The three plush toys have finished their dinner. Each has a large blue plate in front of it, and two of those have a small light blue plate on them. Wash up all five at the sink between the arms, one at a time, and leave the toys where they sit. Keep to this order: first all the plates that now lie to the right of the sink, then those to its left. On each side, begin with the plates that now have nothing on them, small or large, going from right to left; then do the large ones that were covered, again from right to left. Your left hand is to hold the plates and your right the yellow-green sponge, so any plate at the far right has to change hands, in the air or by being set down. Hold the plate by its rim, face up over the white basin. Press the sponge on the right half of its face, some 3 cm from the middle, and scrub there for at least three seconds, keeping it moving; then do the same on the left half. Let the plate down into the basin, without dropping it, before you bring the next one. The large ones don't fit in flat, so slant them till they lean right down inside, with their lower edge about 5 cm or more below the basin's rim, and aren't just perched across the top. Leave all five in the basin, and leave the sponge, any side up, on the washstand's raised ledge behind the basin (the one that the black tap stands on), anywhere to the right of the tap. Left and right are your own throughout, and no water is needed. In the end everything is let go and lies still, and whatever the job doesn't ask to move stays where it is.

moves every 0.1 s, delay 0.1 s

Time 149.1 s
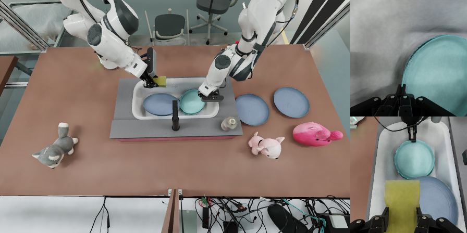C570 R474658360544589510503509400044e376565446 L548709358497600499400497499003e610570429

L500498501
hold
hold
hold
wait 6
L500501501500501500519
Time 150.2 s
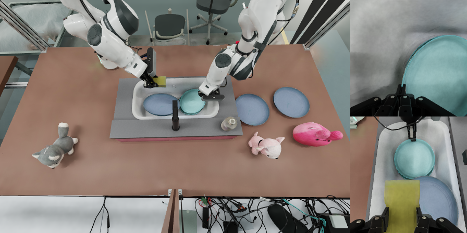C570 R474658360544589510503509400044e376565446 L548709358497600499400497499003e611570430

L500501500500500500519
L500501500500500500518
L500501500500500500505
hold
hold
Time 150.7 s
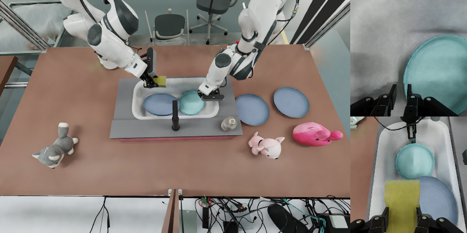C570 R474658360544589510503509400044e376565446 L548709358497600499400497499021e611569432

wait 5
L504477500
L507454500500500501500
L523437502499497504500
L538426503498495508500
L549436504498496509500
L555451508498496509500
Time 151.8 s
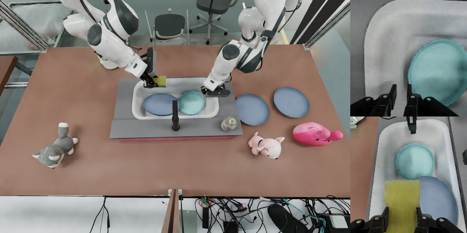C570 R474658360544589510503509400044e376565446 L554691357493600498400493494021e617566442

L553464510498496509500
L550479511498497509500
L549489510498497509500
L548494509498497510500
L548500507497497510500
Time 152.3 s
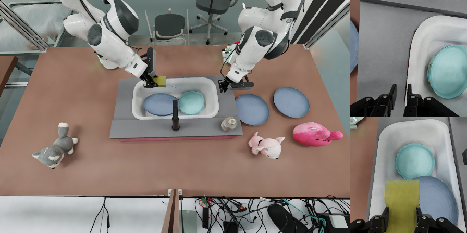C570 R474658360544589510503509400044e376565446 L573684360485599496402485487021e626564459

L547503505496497510500
L547506504496497509500
L537504503496498508500
L536504502495497508500
L537504501495497508500
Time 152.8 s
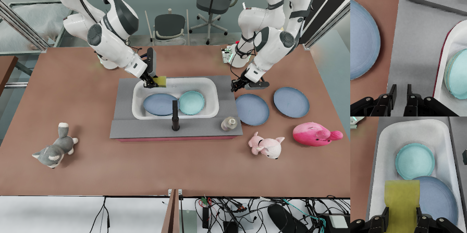C570 R474658360544589510503509400044e376565446 L589687362478597495404478482021e631564465

L542505502495497509500
L536503501495498508500
L538503501495497508500
L539503501494497508500
L543504501494496508500
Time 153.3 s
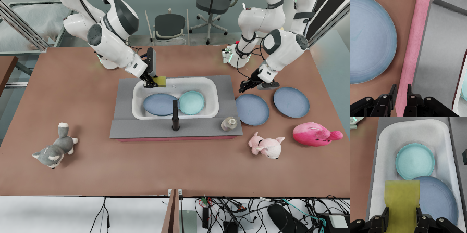C570 R474658360544589510503509400044e376565446 L604692363471595492407470478021e634564467

L536502500494497507500
L537502500494497507500
L538502500494497508500
L543504500494496508500
L537503499494496507500
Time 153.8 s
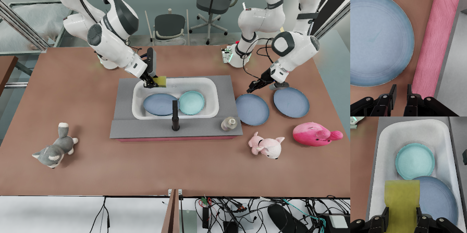C570 R474658360544589510503509400044e376565446 L618695364465593489411463474021e637565468

L538505499494496507500
L540506498495496507500
L545509499495496507500
L540509498496497505500
L541510498497497505500
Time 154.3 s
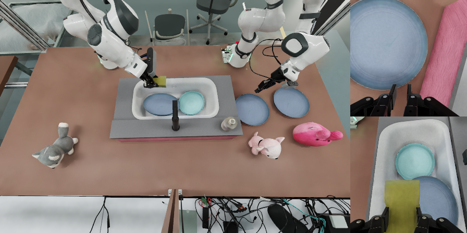C570 R474658360544589510503509400043e376565446 L633699366458589482416454470021e641565467

L544510496497497506500
L549510495497497507500
L545509494497498505500
L548510493498497504500
L549510493497497505500
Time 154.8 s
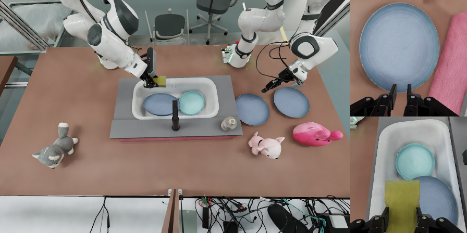C570 R474658360544589510503509400043e376565446 L646703368452585479421448467021e642565461

L552511494497497505500
L548510494497497504500
L545510494498498503500
L540509493498498502500
L537508493497499502500
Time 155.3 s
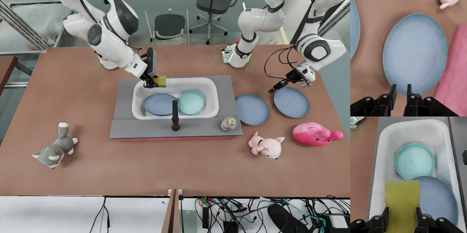C570 R474658360544589510503509400043e376565446 L659706368447581476427442464021e642565450

L534507494497499502500
L531506494497499501500
L528504494497499501500
L524503493496499500500
L522502493496499500500
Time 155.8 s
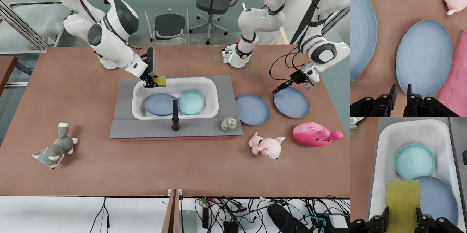C570 R474658360544589510503509400043e376565446 L666708369446580475429440462021e642567440

L522502493496499500500
L522501494496499501500
L521501494496500501500
L518501494496500500500
L515501493496500499500
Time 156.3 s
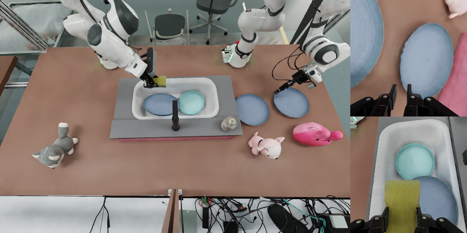C570 R474658360544589510503509400043e376565446 L669709369445579474431439462021e642568436

L513500493496500499500
L512499492496500499500
L512499492496500499500
L510499494497500499500
L507501497
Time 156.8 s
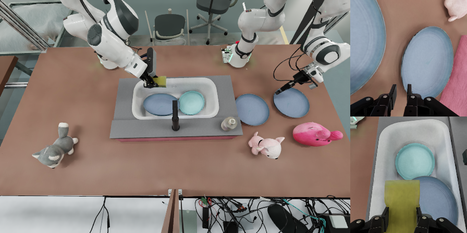C570 R474658360544589510503509400043e376565446 L671709367445579472430439463021e642568434

L504501499
hold
hold
hold
hold
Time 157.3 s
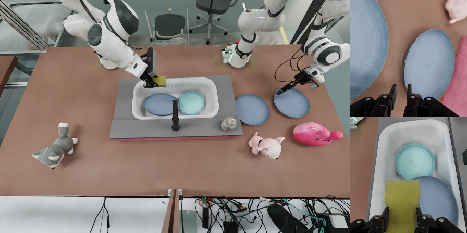C570 R474658360545589510503509400043e376565445 L673709367446579472430439463021e641569432

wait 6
L491510496
L482522492
L480527492
L477537494502502499500
L479540495503502498500
L482539496503502497500
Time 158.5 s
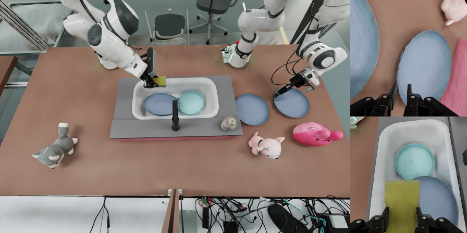C570 R474658360545589510503509400043e376565445 L666715362443576469432435465021e640571426

L489531498504501497500
L492526498503501497500
L494522497502501497500
L495520496502501496500
L495519496502501496500
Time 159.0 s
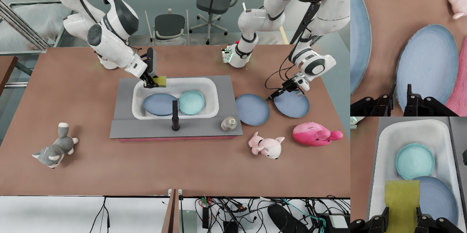C570 R474658360545589510503509400043e376565445 L661723361443577470432436464021e638574418

L496518497502501496500
L497517497502501497500
L497517498502501497500
L496518499502501497500
L496518499502501497500
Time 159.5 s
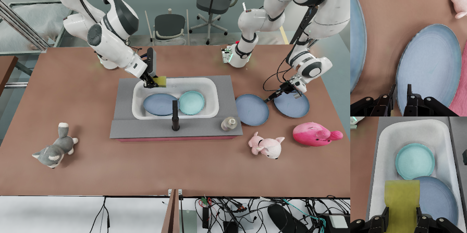C570 R474658360545589510503509400043e376565445 L659726360444577470432436464021e638576415

L498516500502501497500
L500513500502501497500
L501510501502501497500
L502509501502501497500
L501508501502501497500
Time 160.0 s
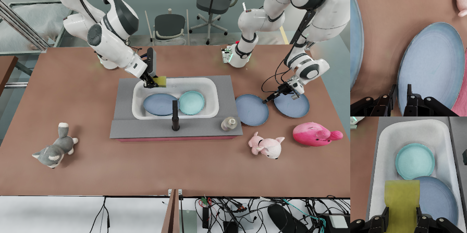C570 R474658360545589510503509400043e376565445 L658728359444577470432436464021e637577413

L501508501502501497500
L501507501502501498500
L500505501
L501503500
hold
